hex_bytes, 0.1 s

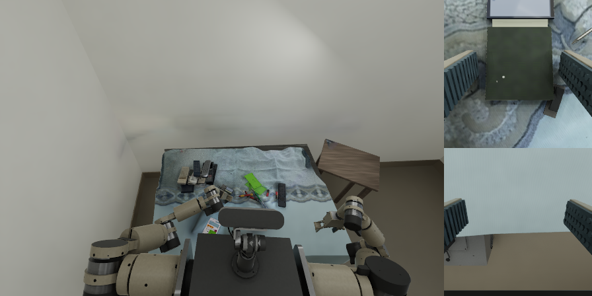R 534 1065 387, 1 100 0, 100 -1 -3, 76. L 35 1168 640, 26 88 39, 85 -1 -53, 65. Camera 1183, 1 75 66, 100 -2 0

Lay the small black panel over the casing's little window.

8008008008008008000007FD7FF8088008008002AC
